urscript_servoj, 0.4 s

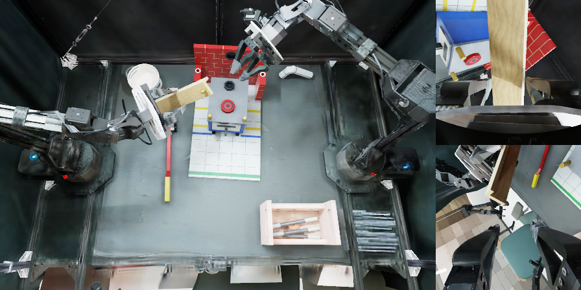R joints -46 3 -5 60 81 21, 153 -46 342, -49 71 -51, 7 -55 -83, 41. L joints -2 -24 45 72 46 123, 134 117 241, 66 -60 -45, 74 42 52, 45. Camera -256 16 965, 33 -1 -95, -1 -100 1
servoj([-0.8007, 0.0531, -0.0911, 1.0471, 1.4216, 0.3726]) # right
rq_move(88) # right
servoj([-0.0421, -0.4263, 0.7787, 1.2506, 0.8005, 2.1507]) # left
rq_move(72) # left

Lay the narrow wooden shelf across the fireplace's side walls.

servoj([-0.8067, 0.1254, -0.1116, 1.2087, 1.4113, 0.3737]) # right
rq_move(86) # right
servoj([-0.0822, -0.2488, 0.7378, 1.9004, 0.8689, 2.0231]) # left
rq_move(255) # left
